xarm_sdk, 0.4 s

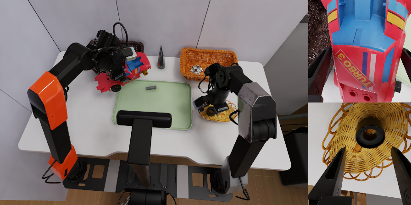R 290 -280 76, 5 -12 -99, 94 35 0, 57. L 374 123 202, 48 -32 -81, -83 -47 -30, 90. Camera -109 -34 799, 49 3 -87, 8 -100 1
right.set_servo_cartesian([290.4, -280.1, 75.7, 179.9, 7.6, 110.7])
right.set_gripper_position(522)
left.set_servo_cartesian([374.5, 123.0, 201.9, -159.5, -29.8, -70.7])
left.set_gripper_position(817)

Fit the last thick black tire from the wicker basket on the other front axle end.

right.set_servo_cartesian([290.5, -280.0, 75.9, 179.9, 7.6, 110.7])
right.set_gripper_position(523)
left.set_servo_cartesian([378.1, 125.4, 201.0, -159.6, -31.9, -67.2])
left.set_gripper_position(453)
